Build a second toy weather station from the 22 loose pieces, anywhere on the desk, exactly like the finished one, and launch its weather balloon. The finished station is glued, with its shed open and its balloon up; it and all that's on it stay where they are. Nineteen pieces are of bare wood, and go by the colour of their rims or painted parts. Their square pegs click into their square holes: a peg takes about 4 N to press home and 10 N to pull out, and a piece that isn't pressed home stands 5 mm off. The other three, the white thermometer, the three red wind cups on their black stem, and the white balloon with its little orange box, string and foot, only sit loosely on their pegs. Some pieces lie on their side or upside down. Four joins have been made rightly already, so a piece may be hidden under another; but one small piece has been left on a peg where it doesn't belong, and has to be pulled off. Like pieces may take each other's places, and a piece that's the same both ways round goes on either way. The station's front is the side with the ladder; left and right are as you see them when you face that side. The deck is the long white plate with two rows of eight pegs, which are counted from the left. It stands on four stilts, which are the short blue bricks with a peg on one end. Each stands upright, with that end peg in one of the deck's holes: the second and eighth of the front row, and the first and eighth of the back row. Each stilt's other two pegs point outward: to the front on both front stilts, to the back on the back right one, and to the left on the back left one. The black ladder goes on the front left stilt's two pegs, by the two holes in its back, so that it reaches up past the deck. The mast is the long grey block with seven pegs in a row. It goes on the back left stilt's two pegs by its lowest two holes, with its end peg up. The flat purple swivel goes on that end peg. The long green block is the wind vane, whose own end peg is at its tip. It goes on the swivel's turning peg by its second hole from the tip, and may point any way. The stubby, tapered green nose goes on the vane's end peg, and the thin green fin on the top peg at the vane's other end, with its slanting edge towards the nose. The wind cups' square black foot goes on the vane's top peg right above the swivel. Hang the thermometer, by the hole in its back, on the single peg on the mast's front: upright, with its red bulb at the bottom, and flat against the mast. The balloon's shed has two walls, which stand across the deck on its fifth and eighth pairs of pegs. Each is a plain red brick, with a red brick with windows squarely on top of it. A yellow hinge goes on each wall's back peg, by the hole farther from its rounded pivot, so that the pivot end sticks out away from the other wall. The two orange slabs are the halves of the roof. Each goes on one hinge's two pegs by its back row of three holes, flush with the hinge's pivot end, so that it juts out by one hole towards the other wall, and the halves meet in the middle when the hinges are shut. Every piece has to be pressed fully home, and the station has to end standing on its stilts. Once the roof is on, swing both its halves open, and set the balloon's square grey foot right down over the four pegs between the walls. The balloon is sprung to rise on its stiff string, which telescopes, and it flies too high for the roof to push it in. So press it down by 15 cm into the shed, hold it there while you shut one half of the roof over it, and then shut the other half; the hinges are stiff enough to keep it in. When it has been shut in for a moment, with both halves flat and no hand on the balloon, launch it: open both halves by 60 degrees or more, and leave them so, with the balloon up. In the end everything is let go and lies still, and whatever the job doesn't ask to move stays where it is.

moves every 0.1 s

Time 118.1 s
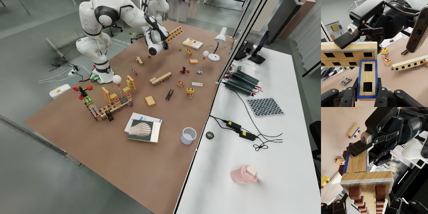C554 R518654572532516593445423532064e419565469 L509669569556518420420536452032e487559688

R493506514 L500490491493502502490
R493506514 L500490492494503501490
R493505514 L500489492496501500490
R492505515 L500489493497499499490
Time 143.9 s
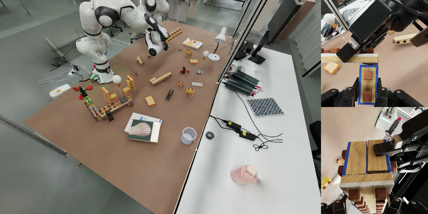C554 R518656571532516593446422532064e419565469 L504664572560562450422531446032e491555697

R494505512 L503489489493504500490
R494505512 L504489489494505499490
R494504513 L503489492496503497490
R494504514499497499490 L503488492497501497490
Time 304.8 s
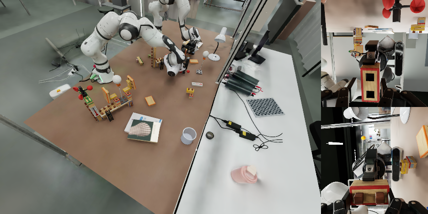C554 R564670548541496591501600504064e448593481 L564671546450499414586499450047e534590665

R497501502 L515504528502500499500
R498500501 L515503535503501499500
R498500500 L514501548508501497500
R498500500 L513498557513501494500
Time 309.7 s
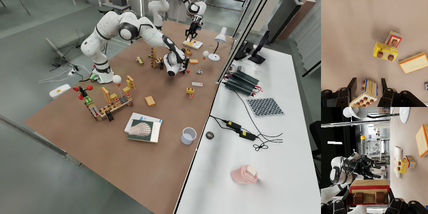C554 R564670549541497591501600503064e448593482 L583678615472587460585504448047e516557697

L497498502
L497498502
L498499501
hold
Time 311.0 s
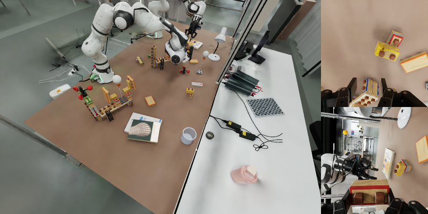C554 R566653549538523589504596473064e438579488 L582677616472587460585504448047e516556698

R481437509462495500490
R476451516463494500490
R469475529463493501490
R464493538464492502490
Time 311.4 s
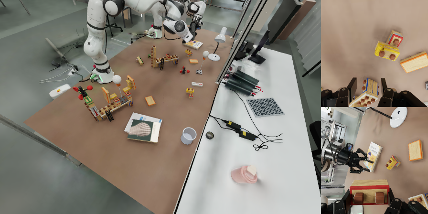C554 R559636556532557576508578438064e425566496 L582677616472587460585504448047e516556698

R466516539464490503490
R470530535465489503490
R479547522466488504490
R488557513466487504490
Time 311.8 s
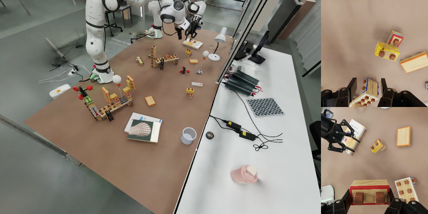C554 R547644567521582552516550415064e421565504 L582677616472587460585504448047e516556698

R499567505467486506490
R506574502467485508490
R511579500469485509490
R515580499469485510490
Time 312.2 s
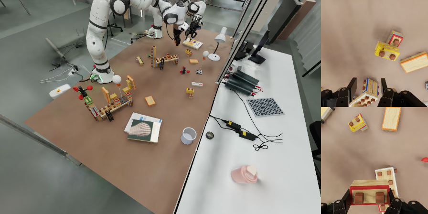C554 R543664567508597524529521407064e428573512 L582677616472587460585504448047e516556698

R515574499473486509490
R516567500476488509490
R515555500483492506490
R514545499489495503490
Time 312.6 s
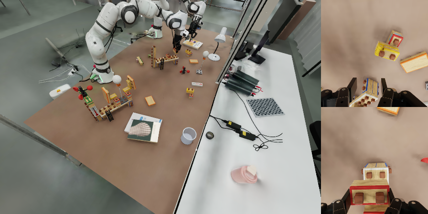C554 R545684568498600503540503408064e439588520 L582677616472587460585504448047e516556698

R512529497494498501490
R508514495496499501490
R506504495497500500490
R505500496
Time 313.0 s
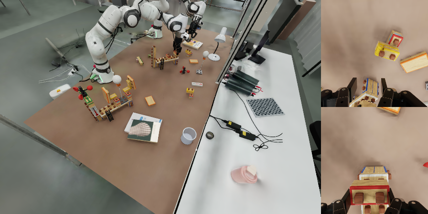C554 R547688568498600500541501409064e441593522 L582677616472587460585504448047e516556698

R503501496
R502503496
R501504496
R501504496
R501504496
R501504496
R501504496
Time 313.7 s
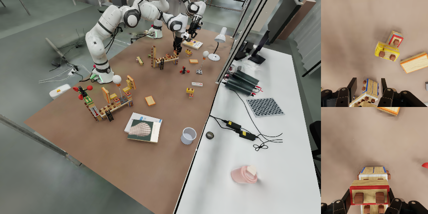C554 R547688568498600499541500409064e441593522 L582677616472587460585504448047e516557698

R502504497
R502504499
R502503500
R502503500
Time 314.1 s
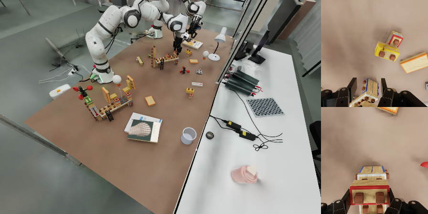C554 R547689567497600498541499409064e442594522 L582677616472587460585504448047e516557698

R502502500
R502501500
R502501500
R501502500
R501502500
R501502500
R501502500
R501502500
R501502500
R502504500
R502506499499500501490
R502507499
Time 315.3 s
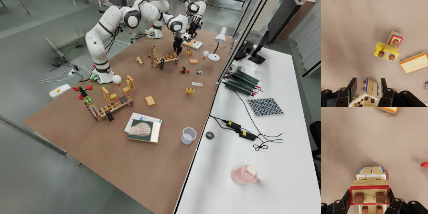C554 R547689567497600497541499409064e442595522 L582677615472587460585504448047e516557698

R502506500
R502505500
R501503500
hold
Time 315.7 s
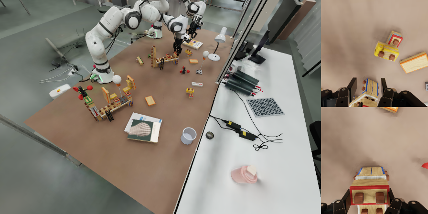C554 R547691567497600497541499409064e443597522 L582677615472587460585504448047e516557698

R501501500
R501502500
R501502500
R500502499
R500503499
R499502499
R499503499
R499503500
R499503500
R500503500
R500503500
R500503500
R501503500
R501503500
R501503499
R500502499
R500501498
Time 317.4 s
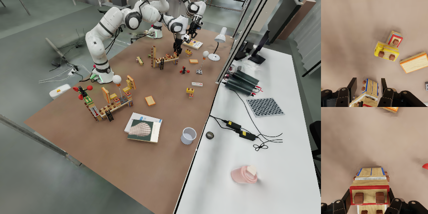C554 R548692567497600497541498409064e443597523 L582677615472587460585504448047e516557698

hold
R500500498
R499500498
R499500498
R498500499
R498500499
R498501499
R498501500
R499502500
R499503500
R499503500
R499503500
R499502500
hold
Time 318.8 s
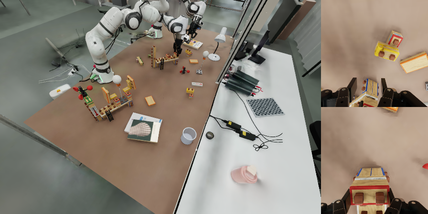C554 R548693567496600497541498409064e443597523 L582677615472587460585504448047e516557698

R500504500
R500506500
R500511500
R499516500
R499519499
R499522499
R499521499
R499520499
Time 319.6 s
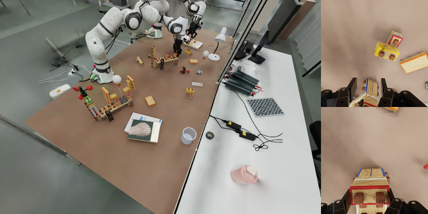C554 R547694567497600497541498409064e443598523 L582677615472587460585504448047e516557698

R499518499
R499517500
R499517500
R499517500
R499517500
R499517500
R499511500
R500505500
R500502500
R500499501
R500499500
R500500500
R500500500
R500500501
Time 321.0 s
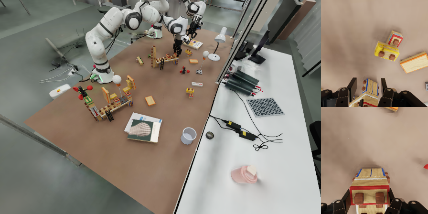C554 R547694567497600497541498409064e443598523 L582677615472587460585504448047e516557698

R500500501501500500514
R500500500501500500513
R500500500501500500513
R500499501501500500508
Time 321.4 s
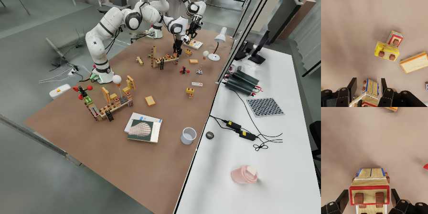C554 R548694567497600497541499409077e443598523 L582677615472587460585504448047e516557698

hold
hold
hold
hold
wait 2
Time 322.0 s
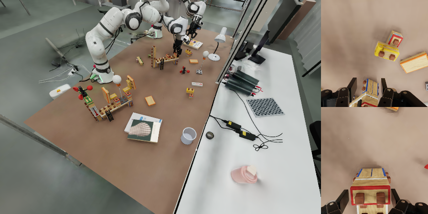C554 R547694567496600497541499409077e443598522 L582677615472587460585504448047e516557698

hold
R501488500
R501478500499500500500
R500466499500499500500
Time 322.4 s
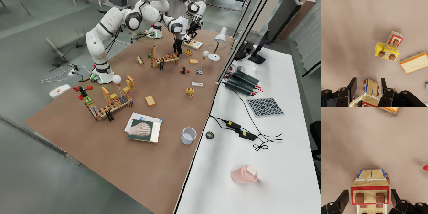C554 R548692567497600498541499409077e443597522 L582677615472587460585504448047e516557698

R497458498501498501500
R487466486506490504460
R478478475512482506460
R468490463517474507460 L498488498501502498536
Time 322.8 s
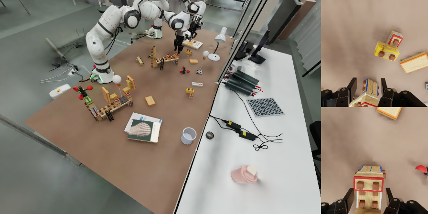C554 R548683564496600503550504414053e442592517 L582677615472587460585504448047e516556698

R460497457522471507460 L496477496502504496536
R456498456524470505474 L481474483503507493535
R453496457525470503485 L465473471504510491521
R452495459526471501500 L448479458505512490508
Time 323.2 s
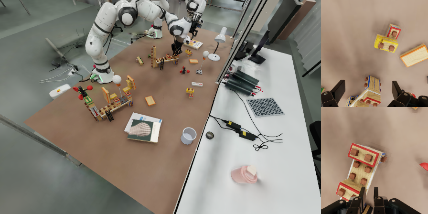C554 R539683549486597522573525437019e439581504 L578671610474590465582502443083e514555699

R453495461527471499500 L441486451505512488500
R455497463528472497500 L440493448505512487500
R458499464528473495500 L442497448505513487500
R462506469528474494500 L444499449506513488500
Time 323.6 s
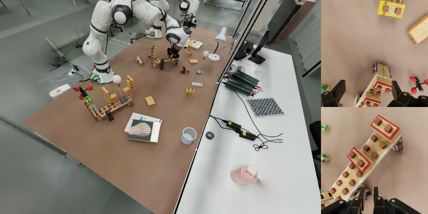C554 R529684536479588542589535470019e436575492 L558668594478594473574498433083e508555698

R465512473529475493500 L448501448506513488500
R471520480530476492500 L451503446507513487500
R476527484531476491500 L452506444507513487500
R483536490532478489500 L451507442508513488500
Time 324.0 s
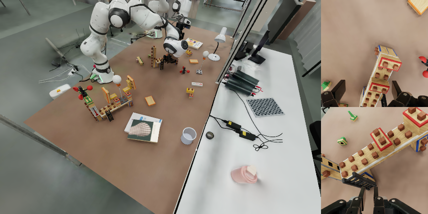C554 R520690527472577557595531504019e436577482 L540667579484597480565495424083e503557691

R488543494533479488500 L450507442508513488500
R492546496533481488500 L451508442509514488500e482529450
R496544497533483488500 L451508441509514488500e483534448
R499537503530487489500 L456518445509515489500
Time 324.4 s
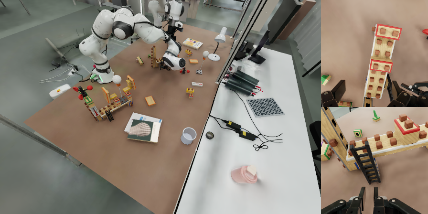C554 R514705523466562571594515532019e443588472 L522668563490599490553497415083e497564678

R501530508527490489500 L463529449509515489500
R500517520519494493500 L481542464508513490500
R497505528513497495500 L494551476507510491500
R499496525508499498500 L503548487505507493500
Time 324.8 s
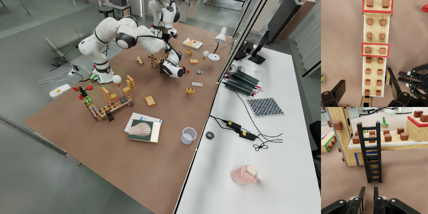C554 R512712527464552577591503541019e447597467 L514680554496600499544500410083e494574666

R501493517505501498500 L506540493503506495500
R502495508503502498500 L505523494501505496500
R502497503503502499500 L505509493499505497500
R501498502502502499500 L504501493498505498500
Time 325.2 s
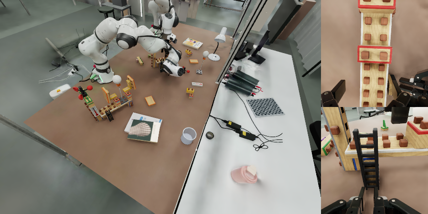C554 R512712530463551578591502542019e447597467 L514688554498600502543503410083e493579662

R501498502503502499500 L504499493498504498500
R501498502503502499500 L503499494498504498500
R501498502503502499500 L502500495498504498500
R501498502502502499500 L501501495498504498500
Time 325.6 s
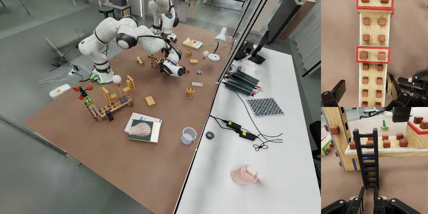C554 R512711530463551578591501542019e447597467 L515687553498600501543502410083e493579662

R501498502502502499500 L501501495498504498500
L501501495499504498500
L501501496499504498500
L501501496499504498500
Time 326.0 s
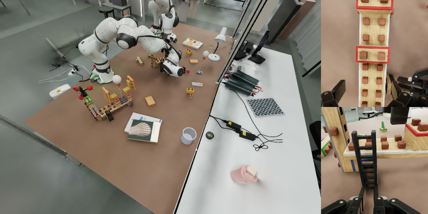C554 R513711531464550579591501541019e447597467 L515687553498600501543502410083e493579662

L501501496499504498500
L501501496499504498500
L501501496499504498500
L501501496499504498500
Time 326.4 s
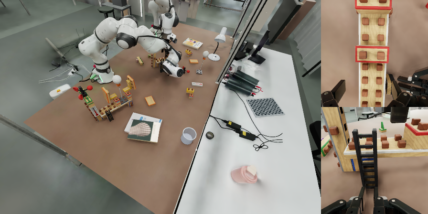C554 R512711530465549580592500540019e447597467 L515687553499600501541502409083e493579662

L502501496499503499500
L502501497
L502502498
L502502498
